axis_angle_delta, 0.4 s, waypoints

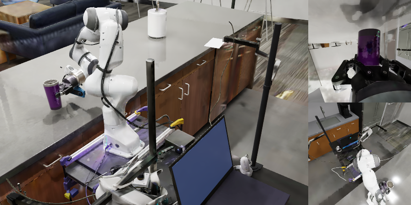R -63 407 118, -99 -1 -14, -1 -99 12, 77. Camera -980 -1005 1029, 68 52 -52, 61 -79 0

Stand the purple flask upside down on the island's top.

position: 12.7 2.4 5.5; rotation: -0.80 0.30 -0.52 38.9; gripper: 3.7
